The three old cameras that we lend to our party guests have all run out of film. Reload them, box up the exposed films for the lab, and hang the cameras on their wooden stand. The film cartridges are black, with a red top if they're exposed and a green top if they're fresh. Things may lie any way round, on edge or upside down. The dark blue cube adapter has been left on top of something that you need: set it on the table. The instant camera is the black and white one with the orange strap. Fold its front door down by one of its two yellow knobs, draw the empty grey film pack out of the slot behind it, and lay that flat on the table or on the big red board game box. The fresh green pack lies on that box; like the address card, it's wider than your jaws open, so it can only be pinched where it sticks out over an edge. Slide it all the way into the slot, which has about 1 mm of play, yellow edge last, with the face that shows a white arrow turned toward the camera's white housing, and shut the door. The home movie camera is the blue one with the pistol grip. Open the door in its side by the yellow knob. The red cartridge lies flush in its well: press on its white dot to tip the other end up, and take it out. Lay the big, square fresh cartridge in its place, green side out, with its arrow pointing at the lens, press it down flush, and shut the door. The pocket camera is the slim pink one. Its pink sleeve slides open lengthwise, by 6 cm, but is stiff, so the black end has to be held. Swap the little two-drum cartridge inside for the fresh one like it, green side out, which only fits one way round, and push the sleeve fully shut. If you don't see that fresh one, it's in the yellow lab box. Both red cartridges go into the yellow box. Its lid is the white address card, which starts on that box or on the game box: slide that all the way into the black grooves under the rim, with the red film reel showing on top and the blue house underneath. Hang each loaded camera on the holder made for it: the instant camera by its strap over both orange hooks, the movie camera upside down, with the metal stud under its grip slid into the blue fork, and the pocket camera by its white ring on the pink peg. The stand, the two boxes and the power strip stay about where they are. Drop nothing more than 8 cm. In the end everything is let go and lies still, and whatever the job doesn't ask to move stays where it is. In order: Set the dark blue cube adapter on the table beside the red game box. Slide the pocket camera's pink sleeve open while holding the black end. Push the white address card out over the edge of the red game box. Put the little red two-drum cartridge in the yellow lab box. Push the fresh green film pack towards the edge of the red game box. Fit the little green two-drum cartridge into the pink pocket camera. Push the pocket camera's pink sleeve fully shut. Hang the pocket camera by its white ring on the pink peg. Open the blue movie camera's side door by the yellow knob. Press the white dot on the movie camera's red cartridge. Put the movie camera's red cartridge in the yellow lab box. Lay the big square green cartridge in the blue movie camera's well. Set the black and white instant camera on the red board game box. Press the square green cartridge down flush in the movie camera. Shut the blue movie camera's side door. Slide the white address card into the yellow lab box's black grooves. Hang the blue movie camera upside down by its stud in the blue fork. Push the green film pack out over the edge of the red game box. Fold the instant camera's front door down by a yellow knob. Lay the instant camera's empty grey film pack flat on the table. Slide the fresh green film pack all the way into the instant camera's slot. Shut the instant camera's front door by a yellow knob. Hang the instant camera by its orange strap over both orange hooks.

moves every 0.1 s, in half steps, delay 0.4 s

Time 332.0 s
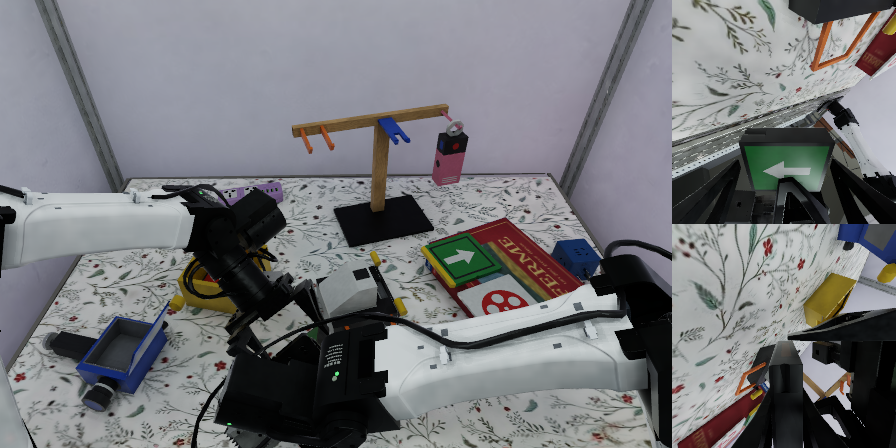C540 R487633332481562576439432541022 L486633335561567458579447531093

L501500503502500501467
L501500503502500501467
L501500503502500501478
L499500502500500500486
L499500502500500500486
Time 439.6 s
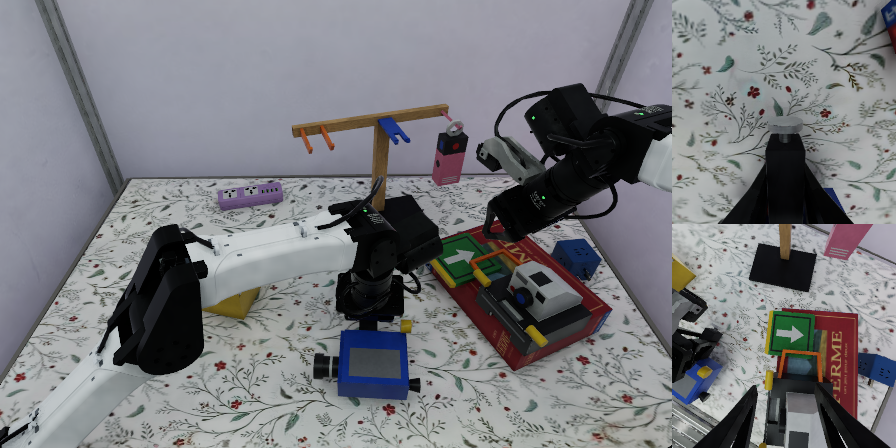C540 R563612376476587542587500550055 L512652364503596529600499493030

L502536489494504501490
L502534489493504503490
L500532488493504503490
L502526489494504501490
L502522489494504501490
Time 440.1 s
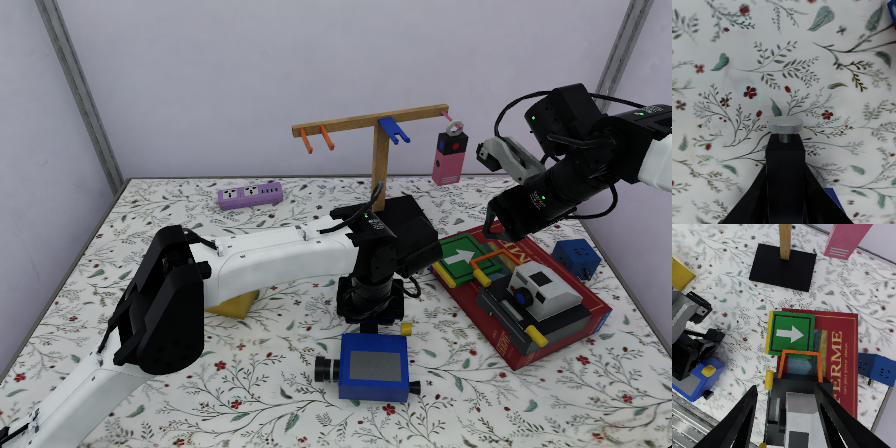C540 R563612376476587542587500550055 L513653364504595530600498493030

L502518489494504501490
L502510494
L502506497
hold
hold
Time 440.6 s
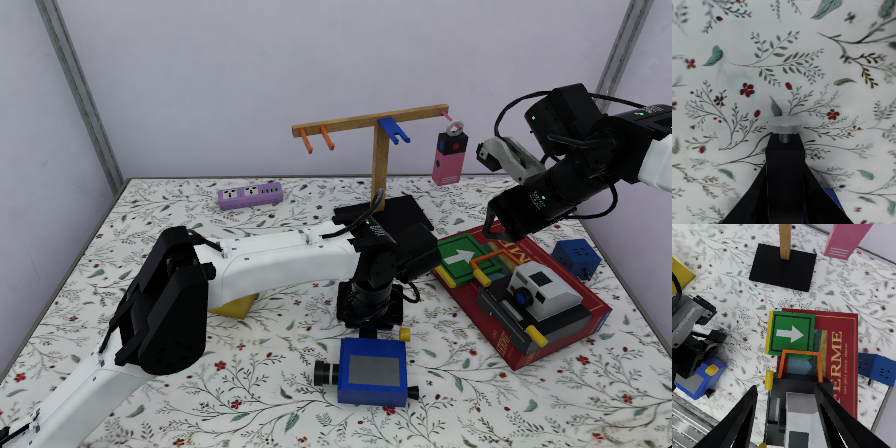C540 R563612376476587542587500550055 L512656364503596528600499492030

hold
hold
L499500502500500500523
L499500502500500500523
L499500502500500500519
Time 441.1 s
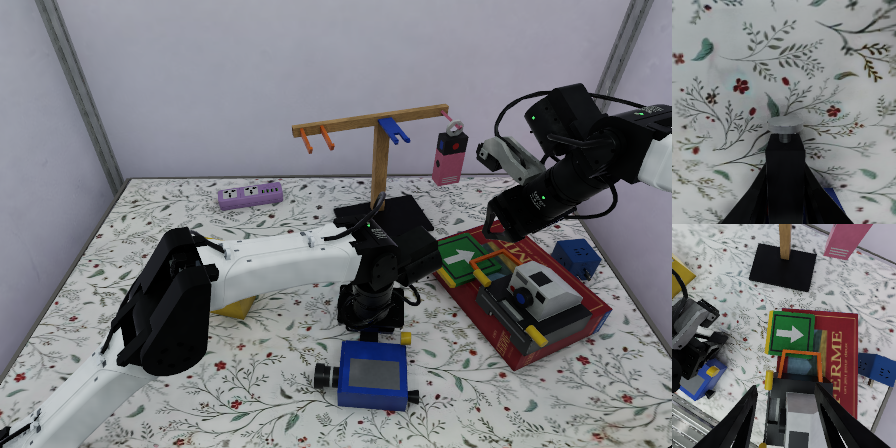C540 R563612376476587542587500550055 L513657363503596527600499491030

hold
hold
hold
L498478496
L498454492
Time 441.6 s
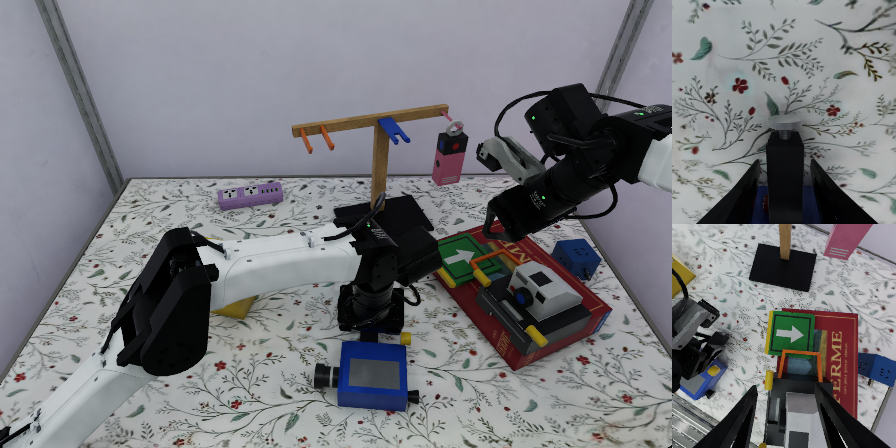C540 R563612376476587542587500550055 L513657363504596526600499490051

L497426486
L497400482
L478396486500498493500
L458404492496494491500
L447422497495494490500
R486490500496502502500 L441410510496492481500
R473478502491506504500 L433408524497488475500
R467476503488508504500 L440420528499490476500
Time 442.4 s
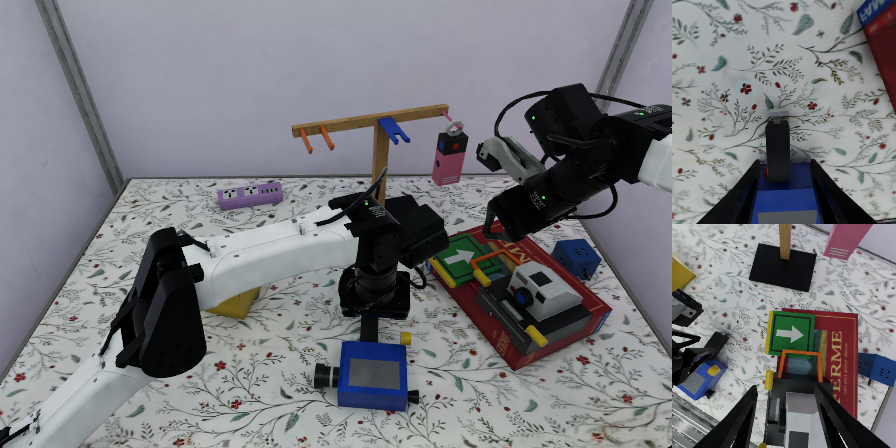C540 R563612376476587542587500550055 L514646361506596527599496489051

R447496497476514504500 L439424525499490471500
R432520483466518502500 L439432521500492469500
R433530479464518501500 L443446511498494473500
R431540475462524500500 L438444513500494469500
R434544470462528497500 L438444513503494466500
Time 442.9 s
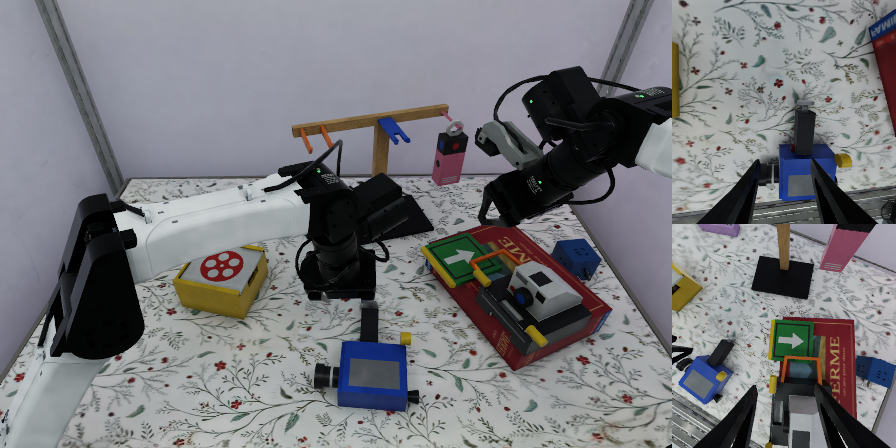C540 R560607379475586543588502547055 L501635362511597523599489495051

R442538472467528496500 L440456505503494469500
R437546469467528493500 L438458501504494467500
R440552464466530490500 L439462499506494464500
R448548467470528491500 L444472495504496467500
R446554461470528488500 L440480493507496467500
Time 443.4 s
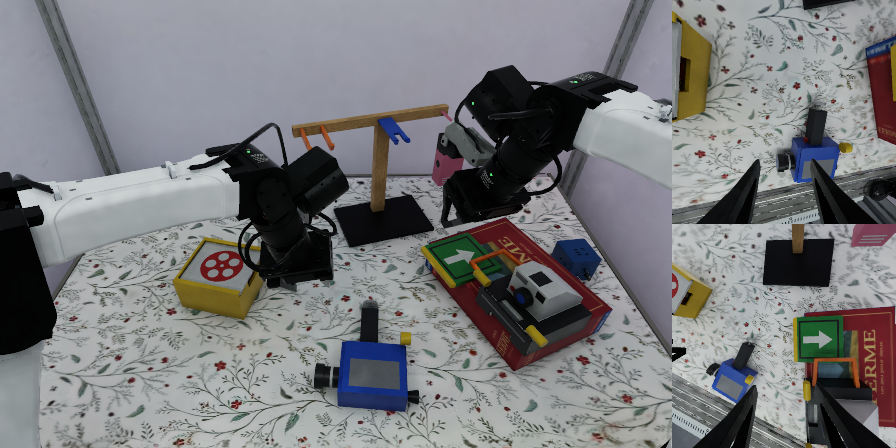C540 R545610378476592530592512537055 L487629363522595521597477501051

R447558457471528486500 L443486492508496465500
R454550461475526487500 L448494488509498468500
R452558456476526485500 L457506489510498469500
R455562452476528482500 L471518493514498466500
R461554456480526483500 L478526493512500470500
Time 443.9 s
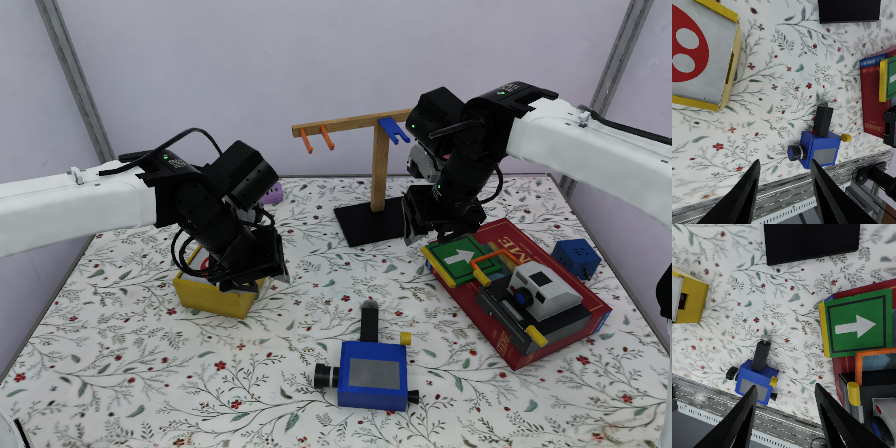C540 R532618374481597518596515522055 L472627360534591522593463506051

R461562454481524481500 L492512502509500478500
R469564452482524479500 L509486515512502481500
R471560456484522480500 L518474521512502484500
R484544466487518483500 L512480515507502488500
R493540470491514485500 L506484509506500490500
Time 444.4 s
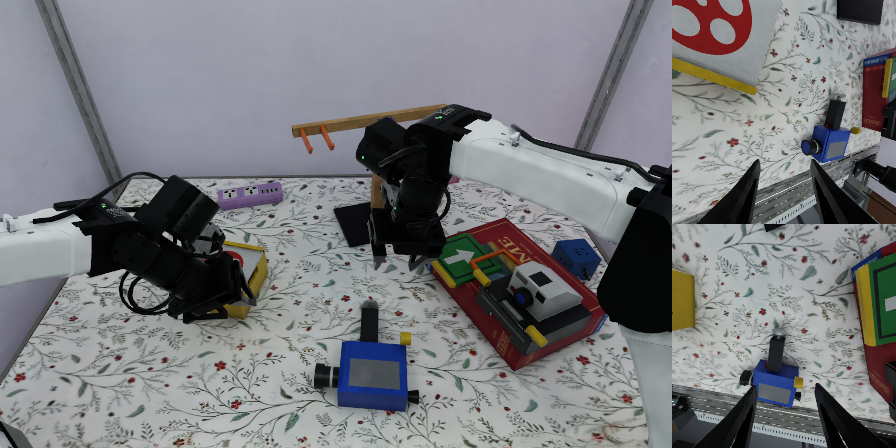C540 R521627369487599508599513507055 L461634355544586524588452509051

R500536474494512484500 L505486508505500492500
R502538475494508484500 L503488507504500493500
R501544472494506484500 L501492506
R503544473492504486500
R506540475492504486500
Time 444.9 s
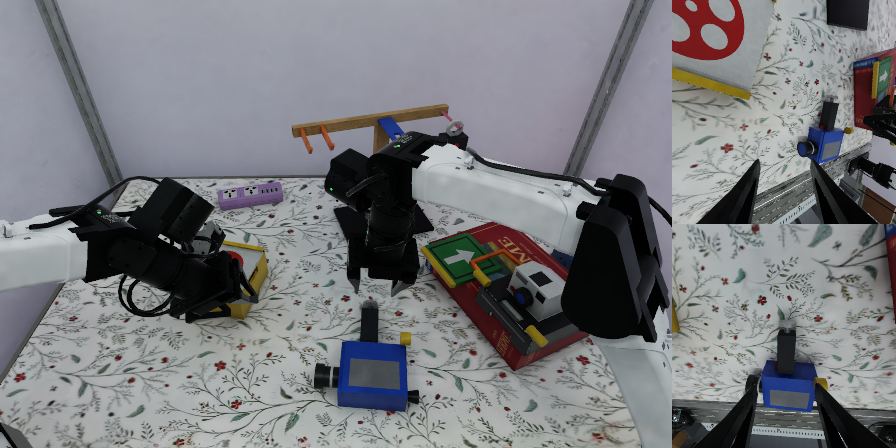C540 R514635364492600503600508496055 L462633356549583526585448506051

R505542477492504486500
R506546475494504484500
R504548474494502484500 L498502499
R506542475495500485500 L498502499
R511536479494500487500
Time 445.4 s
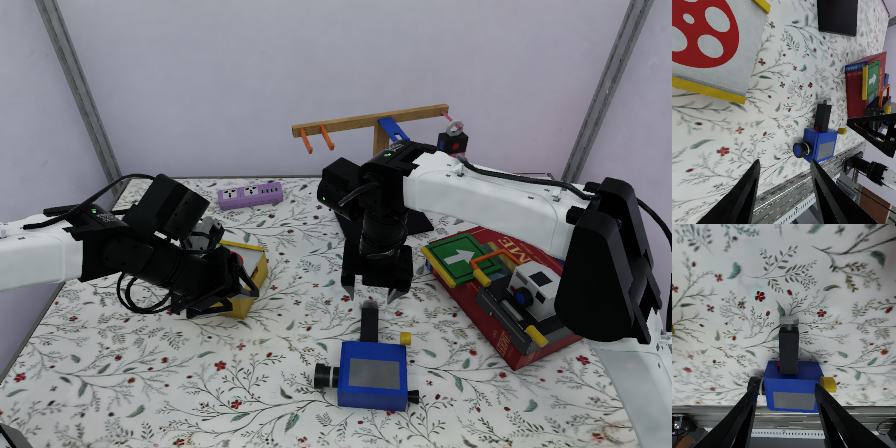C540 R513638362494600502599506492055 L463631357552581528583445505051

R515534481494500487500
R516532482494500487500
R516532482494500487500
R516530482494500487500
R513526482494500487500
